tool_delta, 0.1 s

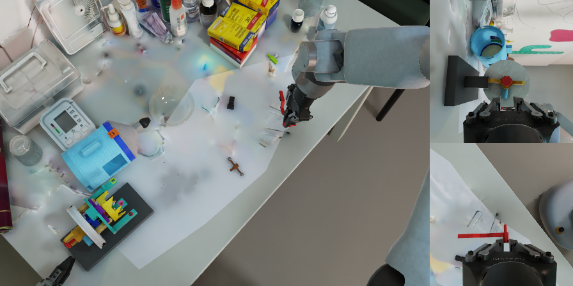R 173 1167 489, -16 98 -8, 14 -6 -99, 10. L -316 1158 159, 52 2 85, 1 -100 2, 25. Camera 1280, 0 94 35, 100 0 0

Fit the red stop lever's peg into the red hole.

R446522489499483498490 L500500500500500500501
